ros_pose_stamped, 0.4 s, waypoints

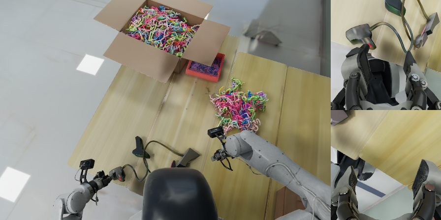R 370 -250 280, 7 10 -99, 36 -93 -7, 90. L 280 287 221, 57 -38 -73, 6 -86 50, 51. Camera 72 23 1318, 46 0 -89, 2 -100 1
right_pose: {position: {x: 0.3698, y: -0.2497, z: 0.2803}, orientation: {x: -0.982, y: -0.182, z: -0.041, w: 0.042}}
right_gripper: {position: 0.0905}
left_pose: {position: {x: 0.2805, y: 0.2868, z: 0.2209}, orientation: {x: 0.923, y: 0.108, z: 0.283, w: 0.239}}
left_gripper: {position: 0.0509}

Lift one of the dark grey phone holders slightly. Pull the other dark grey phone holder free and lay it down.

right_pose: {position: {x: 0.3766, y: -0.1426, z: 0.1987}, orientation: {x: -0.998, y: 0.041, z: -0.016, w: 0.045}}
right_gripper: {position: 0.0903}
left_pose: {position: {x: 0.2941, y: 0.2436, z: 0.1820}, orientation: {x: 0.910, y: 0.224, z: 0.199, w: 0.287}}
left_gripper: {position: 0.0505}
